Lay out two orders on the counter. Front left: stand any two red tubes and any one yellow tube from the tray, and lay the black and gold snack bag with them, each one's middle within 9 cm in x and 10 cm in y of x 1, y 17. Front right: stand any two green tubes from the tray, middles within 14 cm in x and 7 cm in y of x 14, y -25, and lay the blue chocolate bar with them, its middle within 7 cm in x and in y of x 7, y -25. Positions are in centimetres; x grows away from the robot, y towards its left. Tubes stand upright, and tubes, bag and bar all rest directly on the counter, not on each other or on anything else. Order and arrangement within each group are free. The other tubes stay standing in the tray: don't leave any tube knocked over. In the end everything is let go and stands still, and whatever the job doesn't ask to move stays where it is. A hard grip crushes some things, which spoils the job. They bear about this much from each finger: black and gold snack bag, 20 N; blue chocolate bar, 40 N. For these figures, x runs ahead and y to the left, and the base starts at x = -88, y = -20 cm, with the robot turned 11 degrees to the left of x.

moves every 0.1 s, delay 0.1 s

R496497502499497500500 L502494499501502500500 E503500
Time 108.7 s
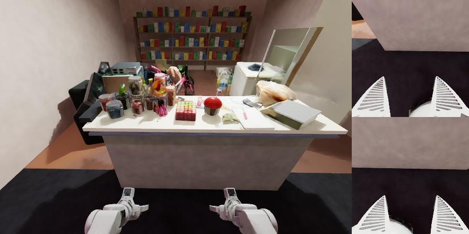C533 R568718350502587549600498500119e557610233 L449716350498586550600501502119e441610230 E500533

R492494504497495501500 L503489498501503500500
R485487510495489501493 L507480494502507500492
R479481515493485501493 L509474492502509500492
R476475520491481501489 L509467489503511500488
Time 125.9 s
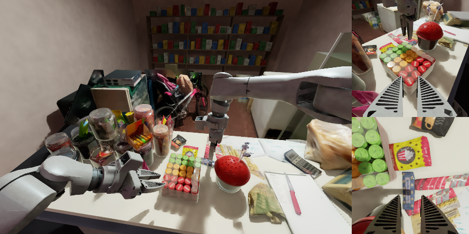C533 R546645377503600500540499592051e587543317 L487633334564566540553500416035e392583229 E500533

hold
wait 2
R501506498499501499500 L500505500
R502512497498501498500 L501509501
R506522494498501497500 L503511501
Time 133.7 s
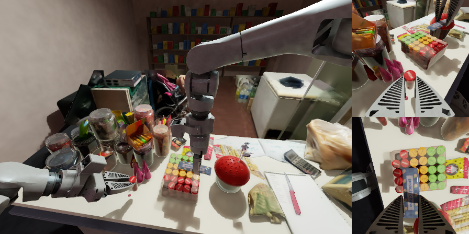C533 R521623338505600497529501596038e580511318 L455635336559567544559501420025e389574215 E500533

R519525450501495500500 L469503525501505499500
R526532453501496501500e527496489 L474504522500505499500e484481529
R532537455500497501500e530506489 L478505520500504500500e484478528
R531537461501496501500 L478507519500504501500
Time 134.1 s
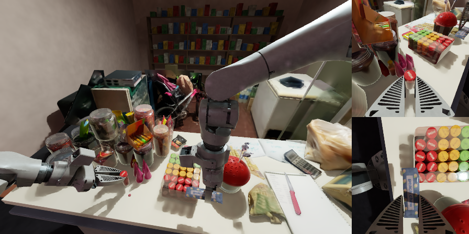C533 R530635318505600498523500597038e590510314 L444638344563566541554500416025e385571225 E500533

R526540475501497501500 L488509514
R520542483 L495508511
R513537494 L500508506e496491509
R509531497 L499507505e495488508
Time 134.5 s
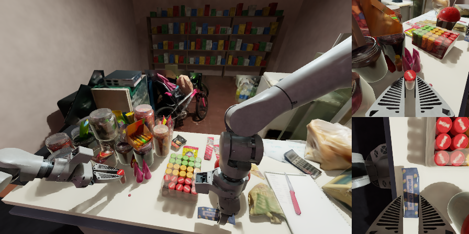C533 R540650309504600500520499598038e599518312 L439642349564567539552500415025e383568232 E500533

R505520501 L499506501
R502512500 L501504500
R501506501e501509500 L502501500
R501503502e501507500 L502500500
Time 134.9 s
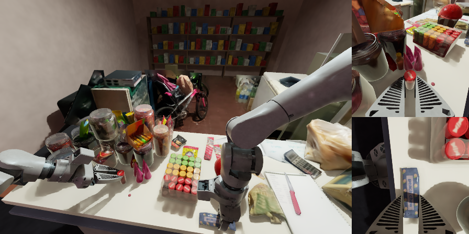C533 R541657308504600499521500598038e600524312 L438645349563567539552500415025e382565233 E500533

R502501503 L502499500
R502500503 L502499500
R502500504 L502499500
R502500504 L502499500
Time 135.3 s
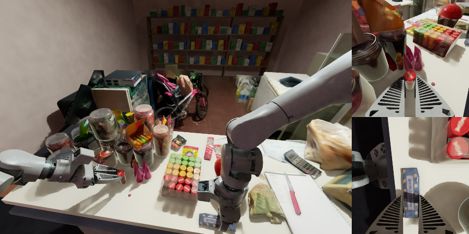C533 R541658308504600499521500598038e600525311 L439645349563567539552500415025e382565233 E500533

R501500503
hold
hold
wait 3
R500500500500500500517 L500500501500500500516
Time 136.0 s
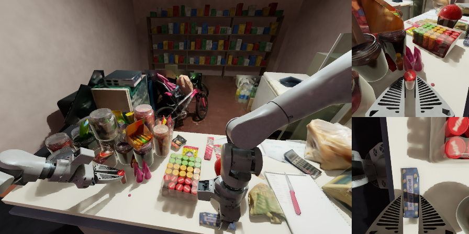C533 R541658309504600500520499598038e600525311 L439644349564567539552500415025e382565233 E500533

R500500500500500500517 L500500501500500500516
R500500500500500500511 L499500501500500500510
hold
R500493500 L494494497e496488498
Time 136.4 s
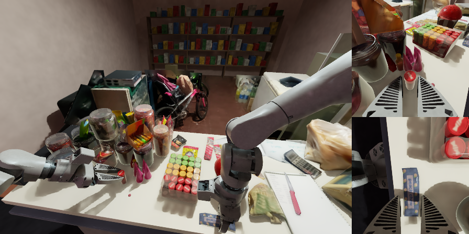C533 R541658309504600500520499598053e600525311 L439644349564567539552500415038e381565233 E500533

R500485500 L489488493e495483494
R496477506499496499500 L489484490
R492474514499493499500 L496481488500501500500
R488473528500488498495 L519478493500503500500
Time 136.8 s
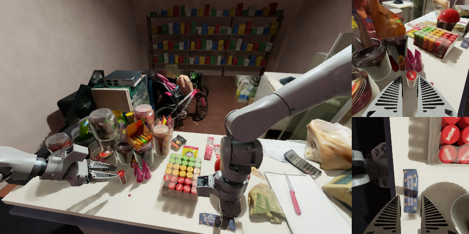C533 R540652310505600499517500599053e599521312 L436638348564566540552501415038e380560232 E500533

R485473536501485497495 L539477499499503499500e496487507
R485474538501484496492 L556480501500503499500e497492511
R485475538500483496495 L563488498
R487478540500483497494e473470503 L568497494501502500500
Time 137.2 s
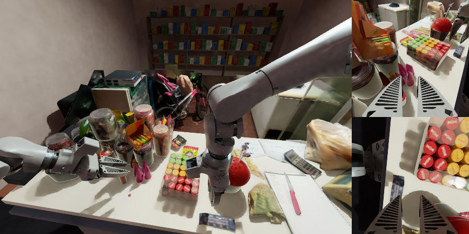C533 R533641325508600501495499600045e590515315 L453630347566565537549500413038e379558233 E500533

R488481542500483497500e475469501 L567503492
R488484547501483497500 L562506492501500499500
R490489548501483497500 L557505494
R494495548501483498500 L540503497501499499496
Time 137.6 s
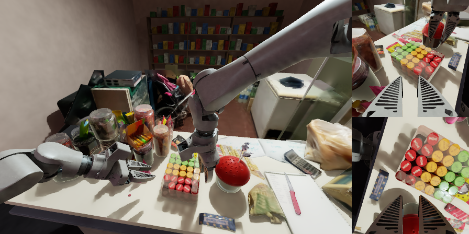C533 R529634343512599504471500596041e581506316 L479633343567565537548500412038e380562238 E500533

R495497549501483498500 L526499500
R497499544500485498495 L512499501
R497500540500487498495e493512505 L504498501
R498503526500491499500e497513505
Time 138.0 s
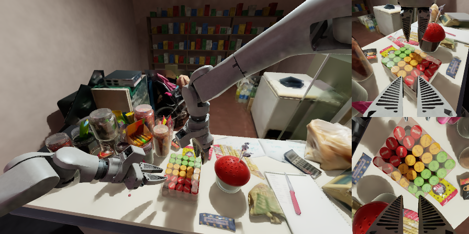C533 R528632363514599509451499587037e577505317 L489633342567564538549500413035e382566242 E500533

R498505514499494500500
R498503505499497500500
R500503500
R501503497
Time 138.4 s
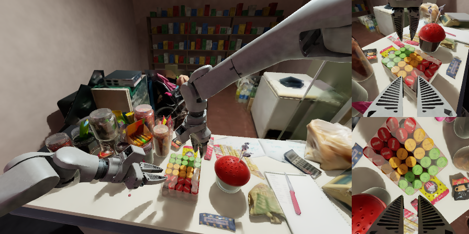C533 R527633369514598511445499583036e576508318 L489633342567564538549500413035e382567242 E500533

R501502498
R501502498
R501502498
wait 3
R501506500501499498500 L501506502500500501500
R503510501502499497500 L503512503499500503500
R503517503 L503521504499500503500
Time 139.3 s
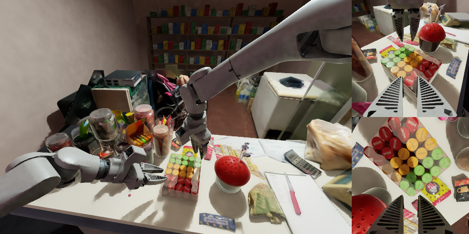C533 R528635368515598510444500583036e575509318 L490635342567565537549500413035e382567243 E500533

R502522503 L502525507
R501519502 L502521506
R501514502 L502513505
R501507504501501499495 L501506504500500500495
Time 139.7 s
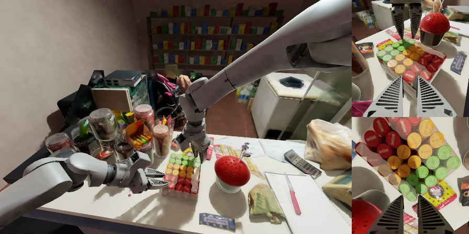C533 R528642368516598511443500582036e573513319 L491644343565567537549500413035e383570246 E500533

R500502504501501499495 L501502502500500500495
R500500503501500500492 L500500501500500500492
R500500502501500500492 L500502499500500500492
R500499502501500500492 L500502499500500500492
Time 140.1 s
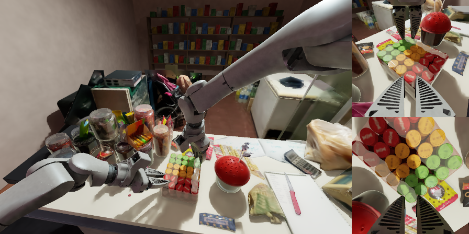C533 R528643369517598511444500583028e573514320 L491644344565566537549500413027e384570247 E500533

R500499502501500500492 L500502499500500500492
R500499502500500500492 L499502500500500500492
R500499502500500500492 L499501500500500500495
R499500501500500500495 L499501500500500501495
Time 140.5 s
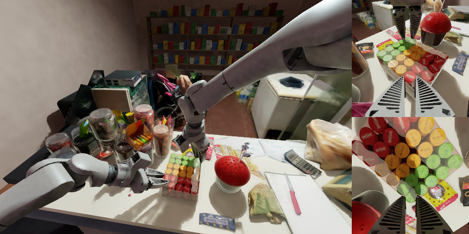C533 R529643369517598512444500583025e573514320 L491644344565566537549500413025e384570247 E500533

R500500500500500500506 L500501499500500501506
hold
hold
hold
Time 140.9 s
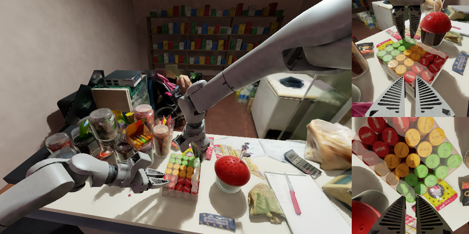C533 R529643369517598512444500583025e573513320 L491644344565566537549501413025e384570247 E500533

hold
R500492500
R500484500
R502478501
R504477501
R516482502 L500493500
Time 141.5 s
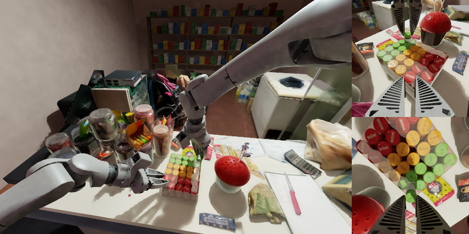C533 R530637370518598512444500583025e574510319 L491644344565566537549501413025e384570247 E500533

R527488502500501501500 L500486500
R526493496500502500500 L498479501
R516494489500503500500 L497476502
R506496482e512496495 L487481501500503499500
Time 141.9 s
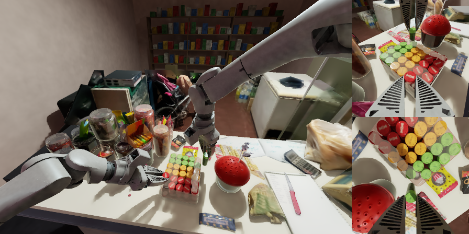C533 R537633368518598511445500583025e580506316 L490640344564567537550501413025e383568246 E500533

R501498477500503501500e510497496 L476486501500504499500
R493499473500503501500 L464492495500505499500
R490499469500503500500 L458497486499506499500
R490500463500503500500 L451504478499506500500
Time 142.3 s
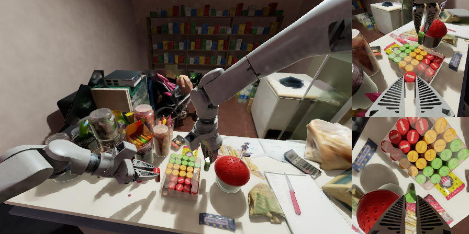C533 R537633358517598511448500585025e583504315 L478633344567566534545501411025e380561242 E500533

R492501458500503500500 L447507475499505500500
R500501454500504500500 L447510477498501499500
R507502452500505499500e511509500 L447509482499496499500
R522503452500505499500e522511496 L451508491500493499500
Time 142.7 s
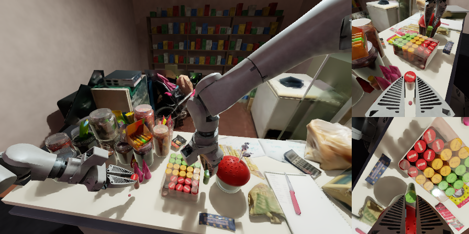C533 R534633342518598511451499587025e584504315 L456635337567567532542501409025e379556230 E500533

R535508450499505500500 L456509495499491499500
R537511458499504500500 L466509501500492499500
R536514467499504500500 L475511503501494499500
R525517479 L487513505501497499500
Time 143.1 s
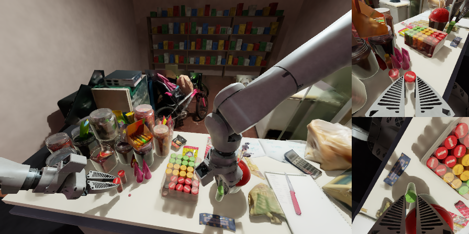C533 R546636326518598510456499590025e593508312 L439639336563567539552500415025e381558221 E500533

R515518488e504501498 L495515506
R507514494e495495502 L498508507
R500507500 L498502506e498496505
R500503501 L499501503e498495503
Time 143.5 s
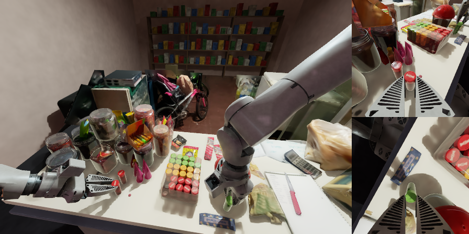C533 R552642321518598509457500591025e596509311 L437644338563566540554500416025e381560222 E500533

R501502499
R501502498
R500501498
R500501498
R500501497
R500501498
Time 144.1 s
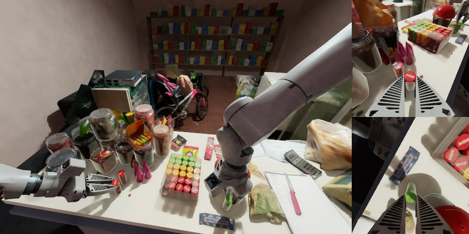C533 R552642322519598509458499591025e596509311 L437644338563566540553500415025e381559223 E500533

hold
hold
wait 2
R500500499500500500515 L499500500500500500515
R500500500500500500515 L499500500500500500515
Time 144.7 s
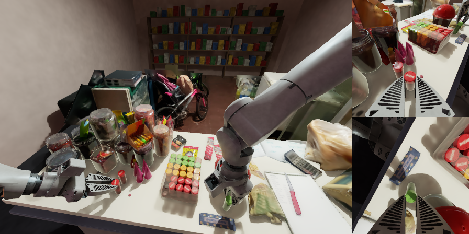C533 R552642321519598509458500591027e596509311 L437644338563566540553500415027e381559223 E500533

R500500500500500500510 L500499500500500500510
Re494491501 L501498501
R500490500e494481497 L496493498
R499479504 L490488495
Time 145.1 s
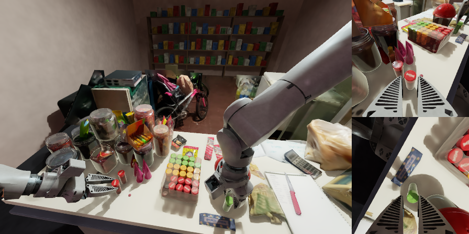C533 R552642320518598508458500591038e595507311 L436644338563567540554501416038e381558222 E500533

R494473507501499500500 L491482492
R486471511500498500500 L495479492
R469481526500496501500 L513480501500502499500e496487505
R456491541501494501500 L529481511499503499500e494487517
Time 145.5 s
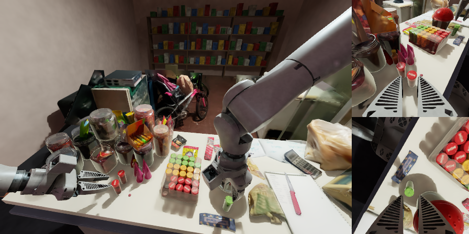C533 R547633324518598508456500590038e592500309 L434637337563566541554501416038e380555221 E500533

R458500553500493501500 L544481519499504501500
R465505559499493501500 L553479525501504501500
R475507561499494501500 L561484523501502500500
R481507559499495501500e486522512 L563490520
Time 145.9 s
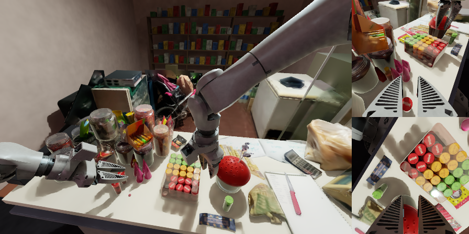C533 R532632346515598511448499586038e581500314 L452631343565567537551499414038e378552231 E500533

R488506543499496501496e491521510 L564496516502499501500
R491506526 L562498515502497501500e505520533
R496504511 L557498513502497501500e508531530
R499502504 L554492517504497500500
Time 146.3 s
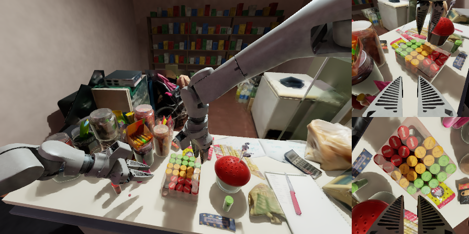C533 R527633361514599510445499583034e578506317 L477635346563568538553498415038e379555244 E500533

L538491515504498499496
L526490511
L513494506
L506495503
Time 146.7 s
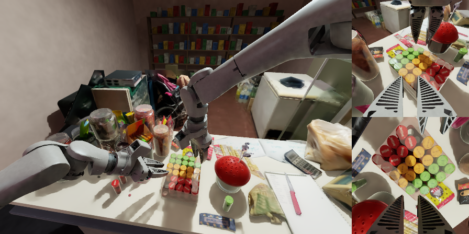C533 R527633362514599510445499583034e577507317 L490634350562567542555501417035e382564252 E500533

L502497501
L502498500
L502498500
L502498500
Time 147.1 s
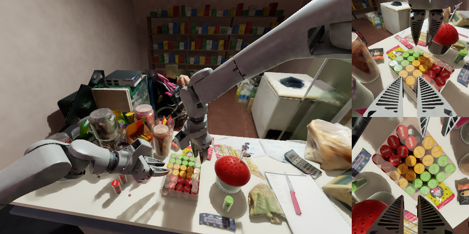C533 R527634362514599510445499583034e577507317 L491634351562566542555501417035e382565252 E500533

hold
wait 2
R501506500 L500506500500498499500
R501512500 L500512500501497498500
R500519500 L502522501501498498500
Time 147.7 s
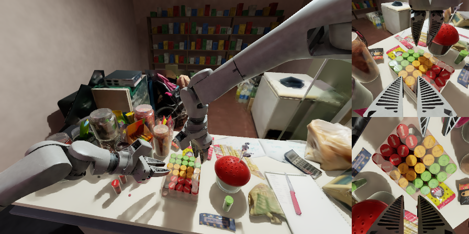C533 R527635362514598510444500583034e577507317 L491634351562566543556500417035e383566252 E500533

R499522500 L503529503501499498500
R500519500 L503522504
R500515500 L502514503
R500508501500500500495 L501506502501500500495
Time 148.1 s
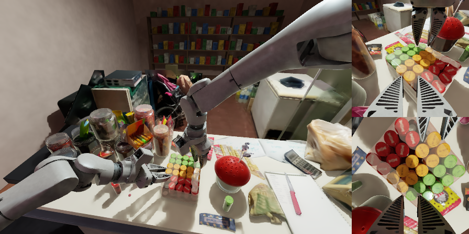C533 R527642361514599510444500583034e576511319 L492644351563564544558500418035e384569250 E500533

R500503501500500500495 L500501502501500500495
R500501501500500500492 L500499502501500500492
R500501500500500500492 L500499502501500500492
R500501500500500500492 L500499502501500500492
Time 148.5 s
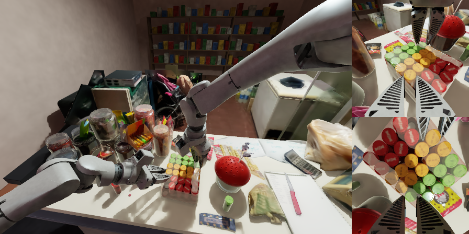C533 R527643362514599510444500583028e576512319 L493645351563564544558500418027e384570250 E500533

R500501500500500500492 L499499502501500500492
R500501500500500500492 L499500501500500500492
R500501500500500500495 L499500501500500500495
R500501500500500500495 L499500501500500500495
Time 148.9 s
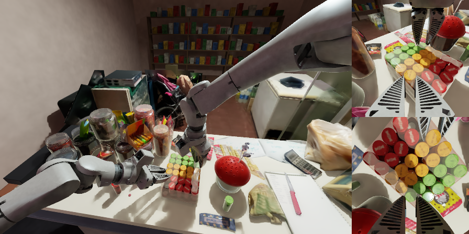C533 R527643362514599510444500583026e576513319 L493645351563564544558500418024e384570250 E500533

R500501500500500500506 L500500501500500500506
hold
hold
hold
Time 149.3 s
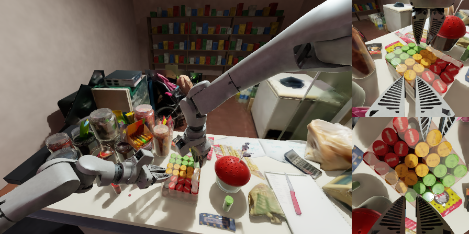C533 R527643362514598510444500583026e576512319 L493645352563564545558500418025e384570250 E500533

hold
R500492500
R500484500
R502477500
R502474501500501500500
R515478500500504501500 L500493500
R526484499500507501500 L500485500
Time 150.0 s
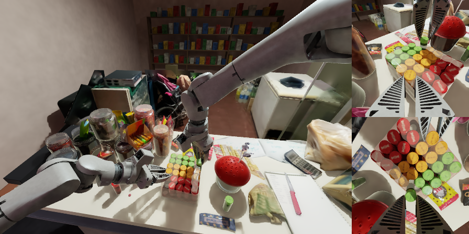C533 R529636362515598510445500583026e578508317 L493644352563564545558500418025e384570250 E500533

R522490489500511501500 L499479499
R512492480500513501500 L497478498
R502495471500514500500 L484484491
R496498466501516500500e502511503 L472491485499501501500
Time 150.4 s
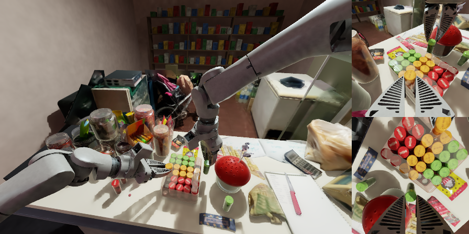C533 R536633356515599507458500591026e584505315 L491635352563563546558501418025e383567249 E500533

R495500463501517500500e502517505 L462499472498503500500
R500505459499518499500 L454500467498502500500
R503505462499518499500 L448513459496500501500
R506506465499518499500 L447519456496499500500
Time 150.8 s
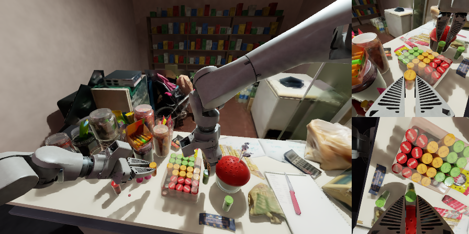C533 R534632342516599504481499598026e584511317 L474630346563563546556504418025e379557234 E500533

R510507469499517499500e505517502 L445518457496498499500e509499440
R512508471499515499500e506507499 L443516460497498498500
R511507481501512500500 L443512467
R512510484501511500500 L444511471499501499500
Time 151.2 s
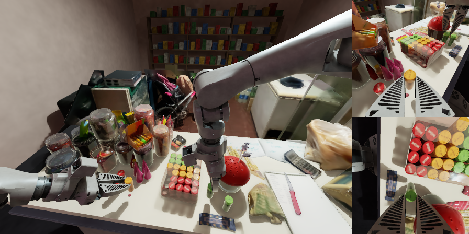C533 R537635329517598500503500600026e585517318 L451634332563564545557501418025e382555213 E500533

R511515487500506500500e506492496 L458513483
R507517493e502490497 L471516493
R501509500 L485517500
R499505502 L494516505
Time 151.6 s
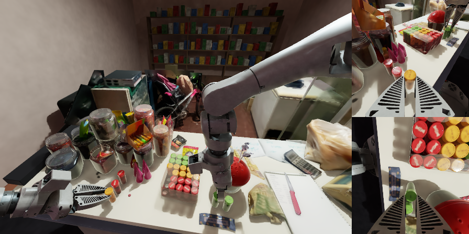C533 R542642324518598498511500599026e588516317 L436640325564564544557500418025e383554208 E500533

R499502502e493484499 L499510506
Re491479499 L499505505
R500500500 L500500500 B500500500
R500500500500500500500 L500500500
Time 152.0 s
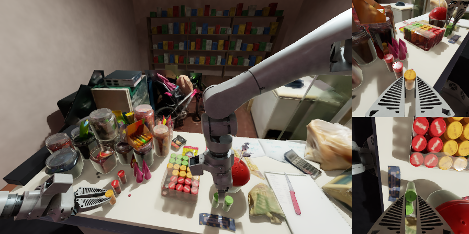C533 R542643324518598498511500599026e587515317 L435644326564564543556500417025e383556210 E500533

R503502497
hold
hold
Re497492500
Re497492500
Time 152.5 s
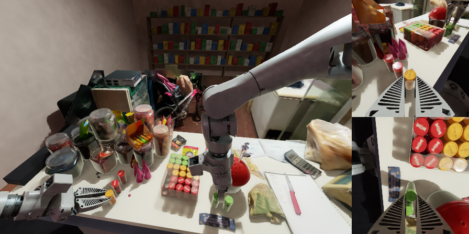C533 R542643324518598498511500599026e588517317 L435644326564564544556500417025e383556210 E500533

hold
hold
hold
L500501501
L499501503
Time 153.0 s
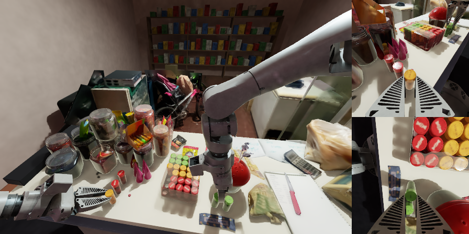C533 R543643324518598498511500599025e587515317 L435644326564563544556500417025e383556210 E500533

L499500503
L500499502
hold
hold
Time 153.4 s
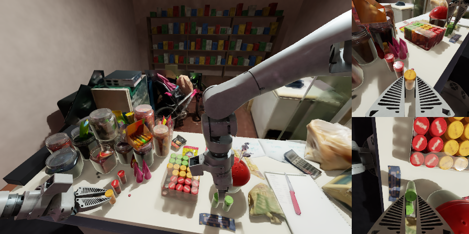C533 R543643324518598498511500599025e587515317 L435645327563564544557500418025e383556210 E500533

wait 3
R499499501500500500515 L501500501500501500516
R499499501500500500515 L501500501500501500516
R499499501500500500510e493483499 L500500500499500500510
Re492479498
